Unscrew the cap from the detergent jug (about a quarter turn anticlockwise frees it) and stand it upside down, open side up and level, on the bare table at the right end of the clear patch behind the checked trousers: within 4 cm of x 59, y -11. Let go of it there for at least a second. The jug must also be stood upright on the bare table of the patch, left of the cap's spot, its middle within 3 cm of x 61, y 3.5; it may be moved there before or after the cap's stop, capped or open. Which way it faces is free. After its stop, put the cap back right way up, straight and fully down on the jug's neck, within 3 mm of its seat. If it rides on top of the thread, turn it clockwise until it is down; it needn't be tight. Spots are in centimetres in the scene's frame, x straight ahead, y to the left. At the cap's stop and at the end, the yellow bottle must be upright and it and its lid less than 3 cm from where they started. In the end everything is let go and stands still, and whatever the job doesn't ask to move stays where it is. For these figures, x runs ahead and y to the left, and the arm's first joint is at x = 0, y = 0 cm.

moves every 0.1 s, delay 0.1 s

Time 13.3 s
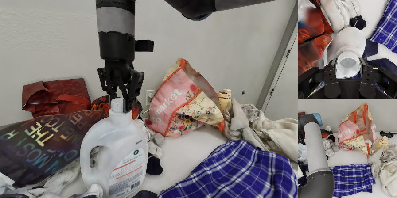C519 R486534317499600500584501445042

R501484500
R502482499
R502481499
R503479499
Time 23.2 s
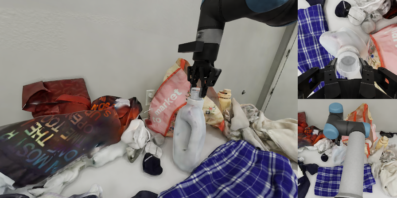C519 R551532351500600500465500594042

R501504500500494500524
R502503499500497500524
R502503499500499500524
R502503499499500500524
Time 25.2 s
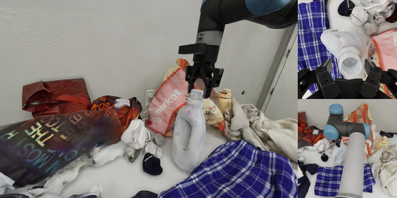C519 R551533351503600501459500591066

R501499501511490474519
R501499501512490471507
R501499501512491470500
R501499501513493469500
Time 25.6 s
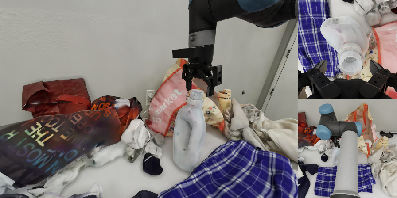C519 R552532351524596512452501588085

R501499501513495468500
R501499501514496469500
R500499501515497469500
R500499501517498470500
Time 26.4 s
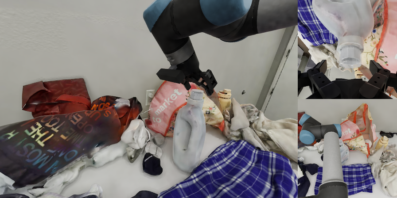C519 R553530352565566537449503586085

R499502500522496473500
R499502500523494475500
R499502500524493476500
R499503500525491477500
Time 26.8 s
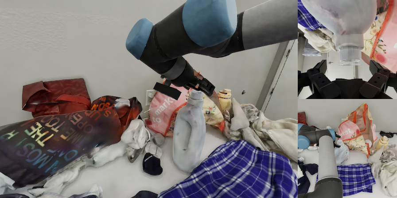C519 R554530352576543549447497585085

R498503500525489478500
R498504500525487479500
R497504500525485480500
R497504500524483482500
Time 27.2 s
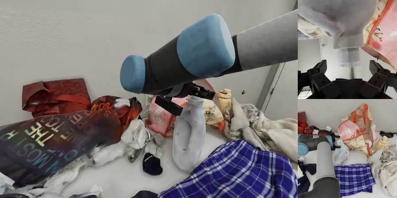C519 R554529352576517562438489578085

R497504500523481483500
R496505500522479484500
R496505500521477485500
R496504500519474487500
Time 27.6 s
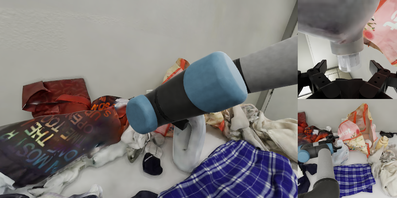C519 R553529353566493574426484565085

R497504500518473488500
R497504500515471489500
R497504500514470490500
R497505499511468490500
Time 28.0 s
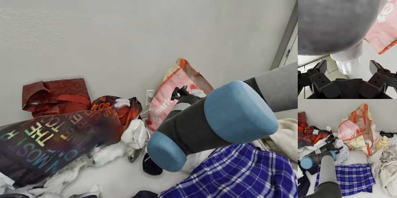C519 R552529353547475585412484544085

R497505499509468491500
R497506499507467490500
R497506499506467490500
R497507498505468488500
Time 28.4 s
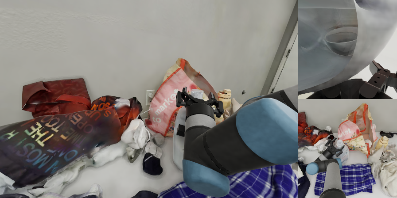C519 R552530354520464591402489517085

R497507498506468486500
R498506497504476489500
R499506497503484492500
R500505497501491495500
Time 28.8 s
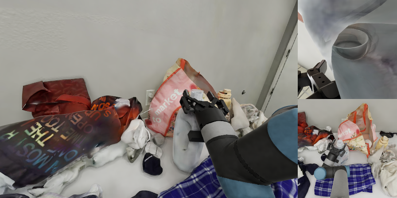C519 R551530354495459591400498493085

R501504498500496498500
R501503499
R501502499
R501502499
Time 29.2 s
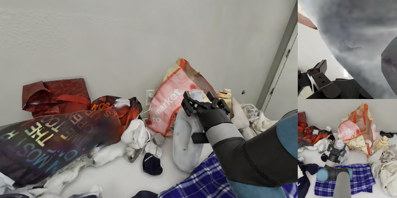C519 R551531353490459591401500490085

hold
hold
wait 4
R499500500500492500500
R498500500500484500500
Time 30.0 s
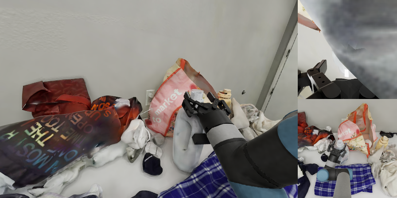C519 R551531353490459591401500489085

R498500500500477500500
R498500500500472500500
R499500499500469500500
R499500499500468500500
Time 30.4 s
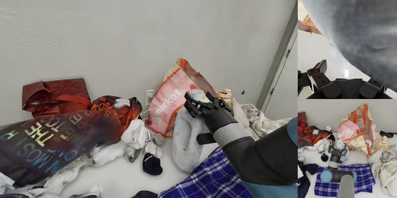C519 R551531353473459587404500471085

R499501498500467500500
R499501498500467500500
R499501498500467499500
R499501498500467499500
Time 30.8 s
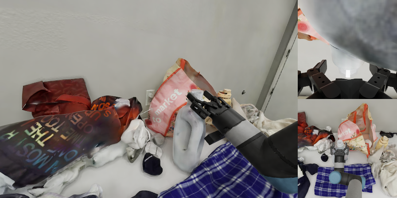C519 R550531353451459577416500446085

R500501498500467499500
R500501498500468499500
R500502498500468499500
R500502498500468499500
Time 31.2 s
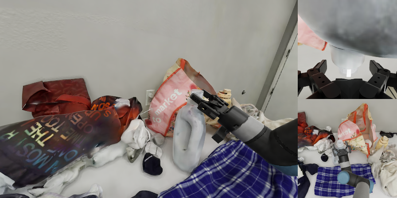C519 R550531353432459560434500425085

R500502499500475499500
R501502500500483499500
R501502501500490499500
R501502501500495499500
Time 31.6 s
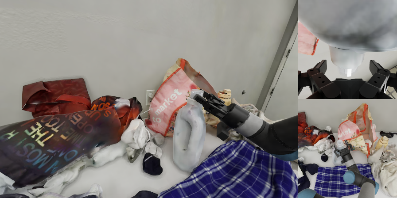C519 R550531352421459546450500414085

R501501501
hold
hold
hold
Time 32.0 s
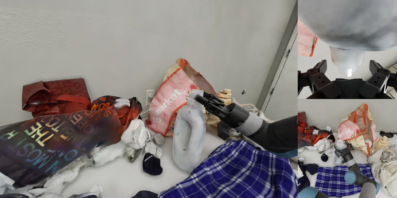C519 R550531352420459544452501412085

hold
hold
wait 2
R500500500500501501460
R500500500500500501460
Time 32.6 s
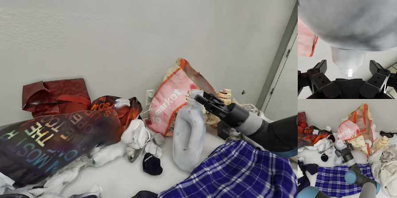C519 R550531353420459544452501412085

R499500500500500501460
hold
R499501499499500500460
R499501499499500500460
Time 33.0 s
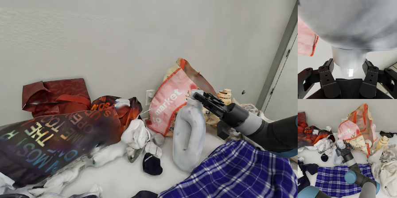C519 R550531353420459544451501413045

R500501499499500500460
R500500499500500500460
R500500499500500500460
R500500500500500500460
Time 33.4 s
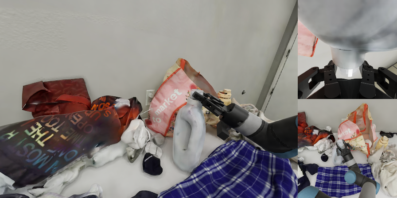C519 R550531353420459544451500413043

R500500500500500500460
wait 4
R500494500
R500488500
R500484500
R501479500
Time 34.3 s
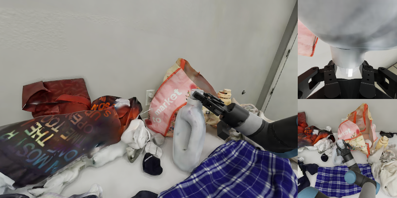C519 R550530353420459545451500413043

R502477500499500500490
R502478500
R504480499493497504490
R506482499487495507490
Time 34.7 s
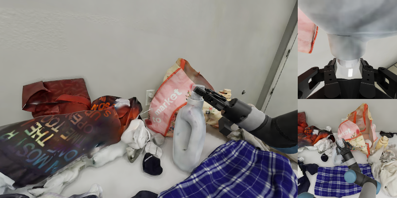C519 R550525352420459545452498413043

R510483497481492510490
R513483497478491512490
R516483495477491512490
R518484494477491512490
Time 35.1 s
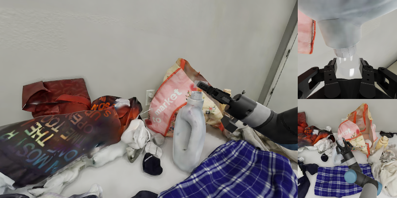C519 R552522351421460546458481411043

R517486494480492510490
R517486494482493509490
R518486494483493509490
R517487494485494508490
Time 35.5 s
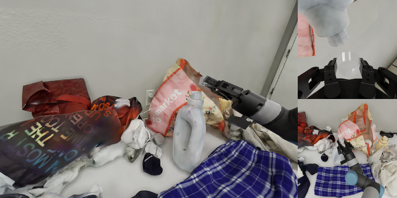C519 R556518350421461547467462414043

R518487494486494508490
R518487494486495508490
R518487494487495507490
R518487493487495507490
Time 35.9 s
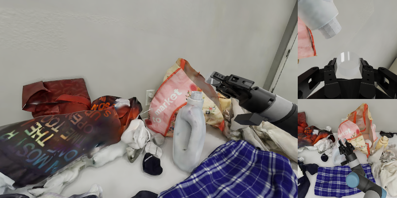C519 R560515348421462548474450417043

R519487493487495507490
R518487493488496506490
R514490495491497505490
R510494497494498503490
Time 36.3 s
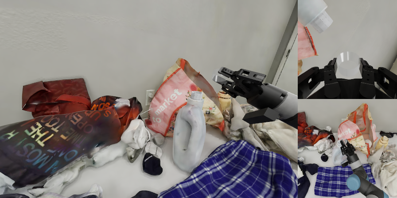C519 R564512347421463549480441422043

R506496499497499502490
R503498500
R502499500
hold
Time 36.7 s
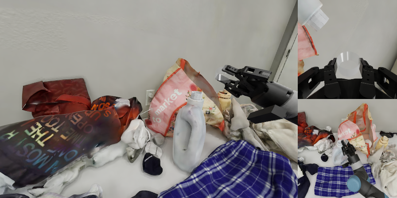C519 R565511346421463549482438424043

hold
R502502502498500501490
R504508508492499503490
R507518515483498507490
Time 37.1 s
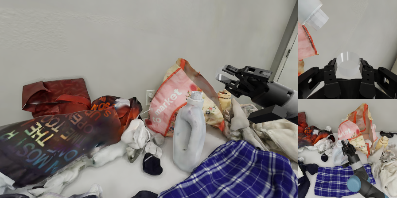C519 R566512346421463549482437424043

R511531525471498513490
R516544534459497519490
R521557541448498525490
R525571544439498530490
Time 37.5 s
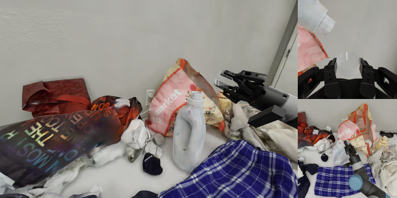C519 R569520352424468557492418443043

R528583545432500535490
R530593542426502539490
R531601537423505543490
R530607530421507545490
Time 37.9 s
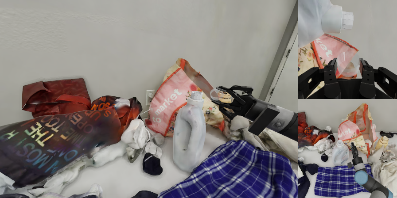C519 R575540363431484571519402497043

R529609521421510546490
R528608513423513545490
R526604504426515543490
R523596497432517539490
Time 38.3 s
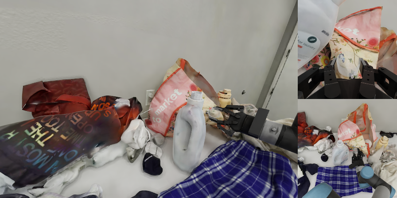C519 R582565368439510578554433551043

R519586491439517535490
R516574488447516529490
R512559488457514524490
R509543490468511517490
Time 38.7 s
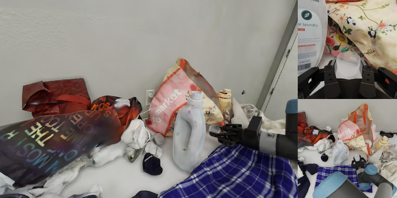C519 R586585365443533575574481564043

R505528493479507511490
R503516496488504506490
R502509499494502503490
R501505500497501501490
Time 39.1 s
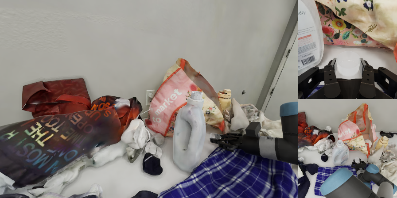C519 R588591363444540573579499562043

R501503501
R500502501
hold
hold
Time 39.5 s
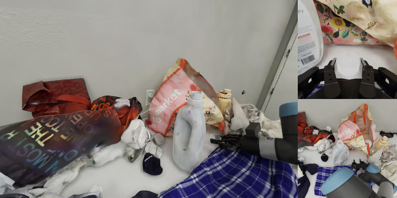C519 R588592364444541572579500561043

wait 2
R496502504
R493505508
R493506510
R492508512
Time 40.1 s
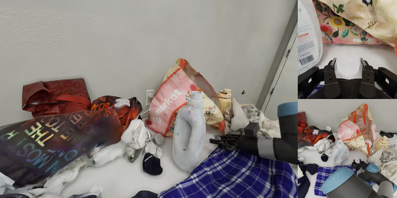C519 R587593365444541572579500561043

R491508513
R491509513
R493507511
R494507510
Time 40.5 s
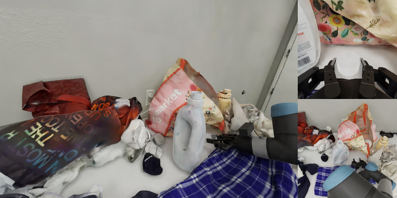C519 R585595368444541572579500561043

R494507509
R495507509
R495507508
R496506506
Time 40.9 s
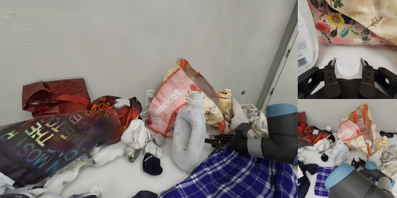C519 R584597370444541572579500561043

R496506505
R497506505
R497506505
R497505504
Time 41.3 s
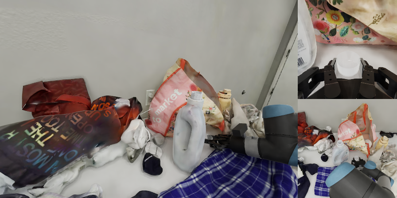C519 R583598371444541572579500561043

R497505504
R497505504
R498505503
R498504502
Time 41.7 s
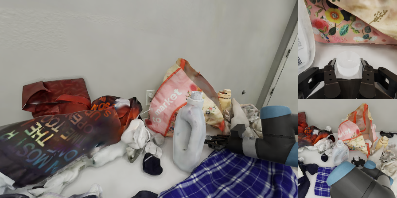C519 R582600372444541572579500561043

R499504502
R499504501
R499504501
R499504501
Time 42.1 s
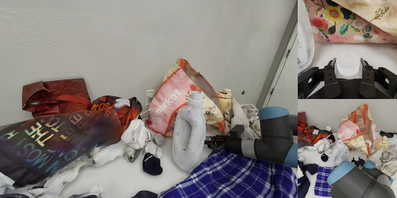C519 R582601372444541572579500561043

R499503501
R499503501
R500503501
R500503501
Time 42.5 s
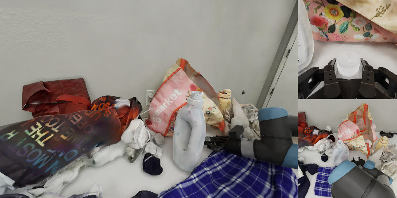C519 R582602373444541572579500561043

R500504501
R500504500
R500503500
hold
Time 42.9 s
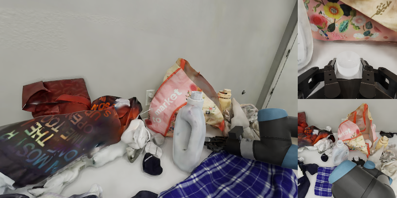C519 R582603373444541572579500561043

hold
R500501500500500500527
R500501500500500500527
R500501499500500500527
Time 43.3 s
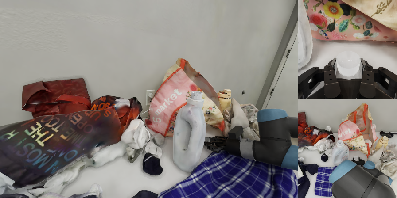C519 R582603373444541572579500561043

R500500499500500500527
R500500499500500500524
R500500499500500500509
hold
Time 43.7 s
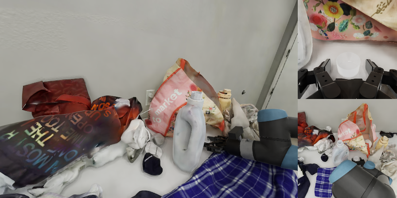C519 R582603373444541572579499561069

hold
hold
hold
hold
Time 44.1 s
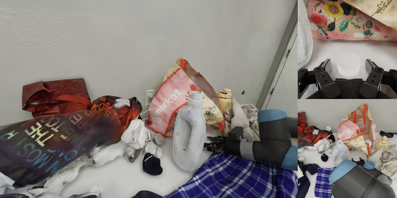C519 R582603373444541572579500561069

hold
hold
hold
hold
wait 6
